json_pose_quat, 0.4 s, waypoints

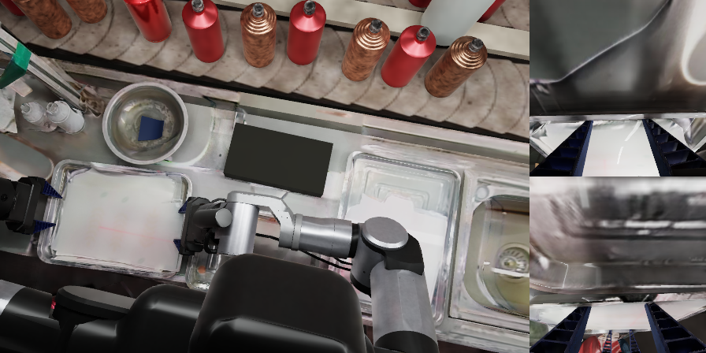R 193 223 12, -4 51 -86, -100 -8 0, 65. L 170 530 10, 2 -26 -97, 100 8 0, 65. Camera 142 1 1076, 20 4 -98, 20 -98 0
{"right": {"position": [0.193, 0.223, 0.012], "rotation": [0.178, -0.708, 0.656, 0.194], "gripper": 0.065}, "left": {"position": [0.170, 0.530, 0.010], "rotation": [0.096, 0.674, 0.727, -0.090], "gripper": 0.065}}

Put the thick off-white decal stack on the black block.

{"right": {"position": [0.194, 0.227, 0.014], "rotation": [0.179, -0.710, 0.654, 0.190]}, "left": {"position": [0.170, 0.521, 0.009], "rotation": [0.094, 0.673, 0.728, -0.090]}}
